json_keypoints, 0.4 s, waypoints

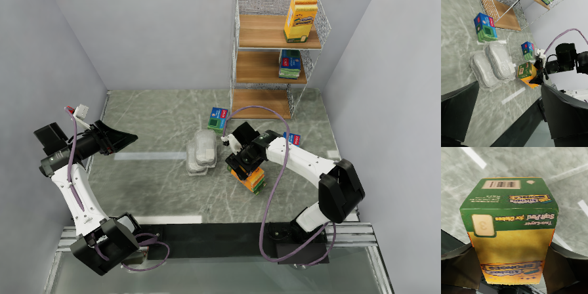R 222 -114 102, 18 24 -95, 73 -68 -3, 66. L 246 283 310, 71 -68 -17, -39 -59 71, 84. Camera -173 4 951, 51 -2 -86, -2 -100 1
{"right": {"points": [200.4, -142.2, 216.7, 190.9, -84.0, 103.6, 253.7, -143.1, 100.8]}, "left": {"points": [160.8, 364.5, 330.7, 226.3, 252.5, 346.7, 266.5, 313.5, 273.2]}}

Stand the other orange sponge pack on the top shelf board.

{"right": {"points": [219.0, -162.2, 248.6, 223.3, -73.1, 160.9, 257.4, -128.5, 134.5]}, "left": {"points": [160.8, 364.7, 330.8, 226.1, 252.4, 347.2, 266.7, 313.9, 273.0]}}
